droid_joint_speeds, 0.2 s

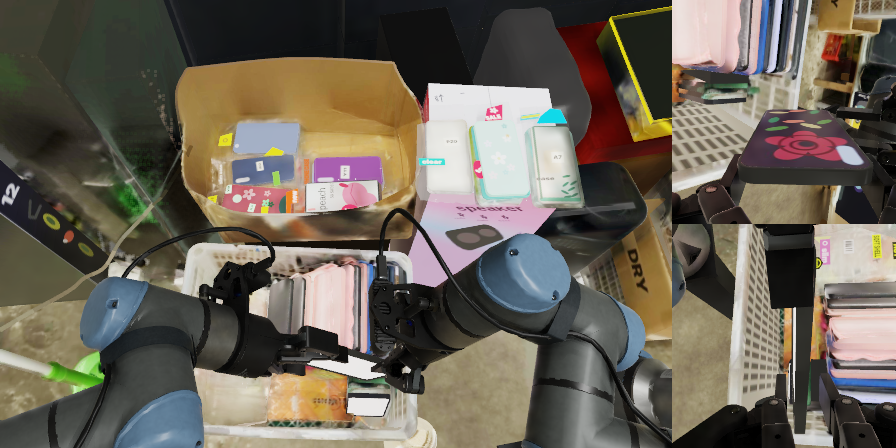R joints -27 -59 -130 -59 103 -15, 227 -27 1013, -4 42 -91, 98 -16 -12, 24. L joints -78 -57 -126 -108 52 23, 233 54 1028, -15 -66 -73, -3 -74 67, 76. Camera 110 58 1762, 40 -7 -91, -17 -98 0

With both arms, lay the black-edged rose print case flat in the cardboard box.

[0.02, -0.01, -0.02, 0.03, -0.01, 0.02, 0.72, 0.00, 0.00, 0.00, 0.00, 0.00, 0.00, 0.59]
